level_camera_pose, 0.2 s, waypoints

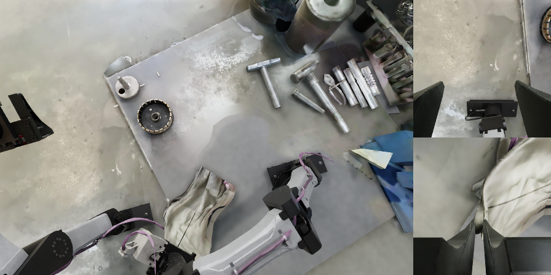R -79 618 -226, -31 95 0, 50 16 85, 9. L -423 475 95, -13 89 43, 96 0 29, 87. Camera 784, 0 98 18, 100 0 0
R480654194469595500550516585009 L394619274487589543596500529087

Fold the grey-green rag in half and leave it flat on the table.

R478665193472595509551507585000
